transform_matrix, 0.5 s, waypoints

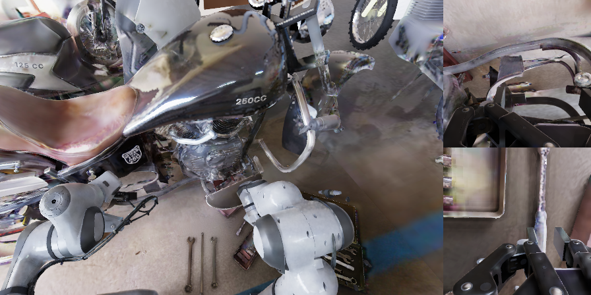R 399 -224 47, 22 27 -94, 57 74 35, 29. L 353 313 404, 48 0 -88, -1 100 0, 89. Camera -48 -56 1146, 64 -2 -76, -5 -100 -1
right matrix: -0.791 0.572 0.219 0.399 0.612 0.744 0.268 -0.224 -0.009 0.346 -0.938 0.047; gripper: 0.029
left matrix: -0.875 -0.009 0.484 0.353 -0.008 1.000 0.003 0.313 -0.484 -0.002 -0.875 0.404; gripper: 0.089

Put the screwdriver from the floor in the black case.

right matrix: -0.796 0.564 0.218 0.399 0.605 0.742 0.288 -0.221 0.000 0.361 -0.933 0.045; gripper: 0.028
